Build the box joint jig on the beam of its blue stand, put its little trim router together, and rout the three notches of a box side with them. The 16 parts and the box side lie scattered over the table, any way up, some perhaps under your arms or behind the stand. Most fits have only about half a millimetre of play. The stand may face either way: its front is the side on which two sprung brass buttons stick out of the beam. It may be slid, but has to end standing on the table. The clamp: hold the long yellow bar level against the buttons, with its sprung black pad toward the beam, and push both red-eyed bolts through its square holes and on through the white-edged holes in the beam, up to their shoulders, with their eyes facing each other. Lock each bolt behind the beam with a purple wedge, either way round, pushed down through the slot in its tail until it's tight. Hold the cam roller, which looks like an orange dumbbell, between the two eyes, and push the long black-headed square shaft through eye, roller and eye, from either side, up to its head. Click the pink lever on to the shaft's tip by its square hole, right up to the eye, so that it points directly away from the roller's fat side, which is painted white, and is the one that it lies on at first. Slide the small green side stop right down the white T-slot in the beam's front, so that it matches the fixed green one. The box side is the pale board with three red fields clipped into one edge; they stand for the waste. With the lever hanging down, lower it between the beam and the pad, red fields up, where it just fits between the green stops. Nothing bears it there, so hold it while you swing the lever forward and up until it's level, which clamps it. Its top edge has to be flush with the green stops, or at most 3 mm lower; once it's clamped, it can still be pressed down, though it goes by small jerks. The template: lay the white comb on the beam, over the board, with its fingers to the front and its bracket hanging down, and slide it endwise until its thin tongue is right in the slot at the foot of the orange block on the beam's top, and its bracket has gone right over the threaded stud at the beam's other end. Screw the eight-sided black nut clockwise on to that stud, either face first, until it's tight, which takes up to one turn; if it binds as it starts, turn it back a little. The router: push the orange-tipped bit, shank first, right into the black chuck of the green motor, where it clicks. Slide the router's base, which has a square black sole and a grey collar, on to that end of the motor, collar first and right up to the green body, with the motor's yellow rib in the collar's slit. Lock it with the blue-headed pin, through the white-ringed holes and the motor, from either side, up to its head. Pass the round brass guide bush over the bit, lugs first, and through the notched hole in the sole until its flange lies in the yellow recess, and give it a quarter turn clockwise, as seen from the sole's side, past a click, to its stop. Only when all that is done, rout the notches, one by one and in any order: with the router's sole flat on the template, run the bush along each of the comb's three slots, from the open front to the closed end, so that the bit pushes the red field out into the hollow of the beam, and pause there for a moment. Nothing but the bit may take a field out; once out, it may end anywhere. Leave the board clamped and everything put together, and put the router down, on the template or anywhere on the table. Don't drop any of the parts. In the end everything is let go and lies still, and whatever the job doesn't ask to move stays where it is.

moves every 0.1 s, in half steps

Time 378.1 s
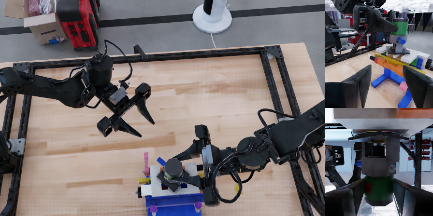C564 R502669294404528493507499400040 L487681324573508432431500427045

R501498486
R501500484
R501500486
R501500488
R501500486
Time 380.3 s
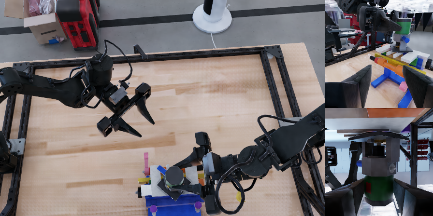C564 R502669290404528491509497400040 L487681324573508432431500427045

R496500542
R496498548
R496500546
R496500546
R498500546
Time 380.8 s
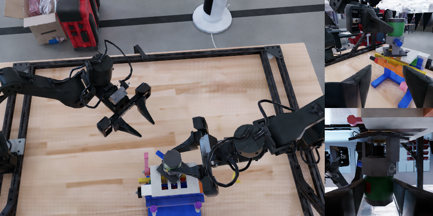C564 R501669301405528491509497400040 L487681324573508432431500427045

R501500536
R506498527
R515498515
R523500510
R525500508
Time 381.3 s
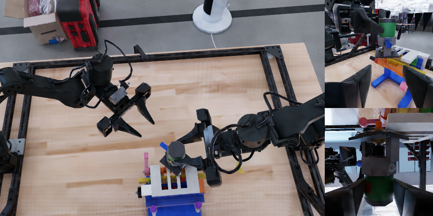C564 R505669305405529491508497400040 L487681324573508432431500427045

R526500506
R516498499
R506498495
R501502492
R501498490
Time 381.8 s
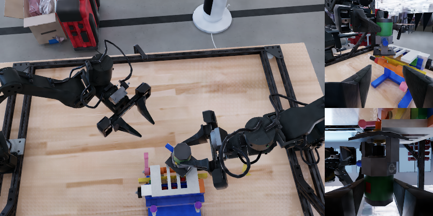C564 R507669304404528492508498400040 L487681324573508432431500427045

R501500490
R501502490
R501500490
R501498490
R501500486
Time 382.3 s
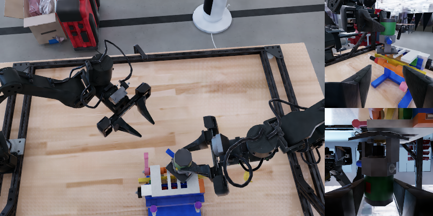C564 R508669300404528492508498400040 L487681324573508432431500427045

R501500484
R501500484
R501500484
R501500484
R501500486
